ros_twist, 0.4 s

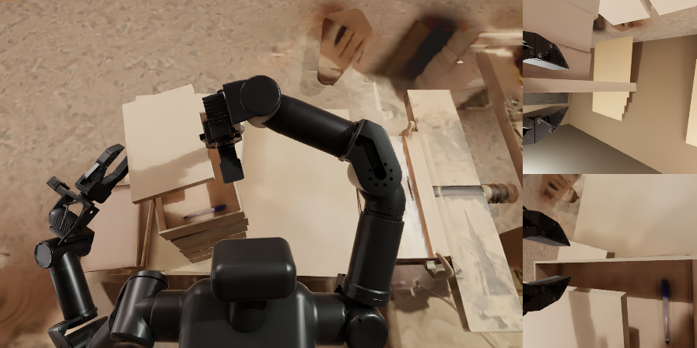R 446 90 555, 33 10 -94, -28 96 1, 46. L 441 394 486, 86 -51 2, 4 11 99, 56. Camera 1 -33 1341, 40 2 -91, 2 -100 -1

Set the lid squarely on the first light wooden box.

right_twist: {linear: {x: 0.000, y: 0.000, z: 0.000}, angular: {x: 0.00, y: 0.00, z: 0.00}}
right_gripper: {position: 0.046}
left_twist: {linear: {x: 0.008, y: -0.011, z: 0.001}, angular: {x: 0.00, y: 0.00, z: 0.00}}
left_gripper: {position: 0.057}
